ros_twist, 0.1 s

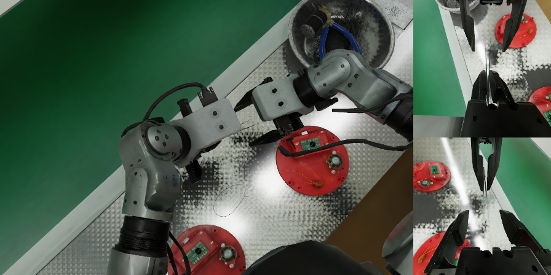R 257 -189 78, 32 68 -66, 93 -34 11, 55. L 275 -134 85, -11 -62 -78, -93 33 -13, 6. Camera 126 24 729, 23 -22 -95, -68 -73 0

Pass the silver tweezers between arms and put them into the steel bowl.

right_twist: {linear: {x: 0.000, y: -0.003, z: 0.002}, angular: {x: 0.00, y: 0.00, z: 0.00}}
right_gripper: {position: 0.054}
left_twist: {linear: {x: -0.005, y: -0.008, z: 0.008}, angular: {x: 0.00, y: 0.00, z: 0.00}}
left_gripper: {position: 0.000}
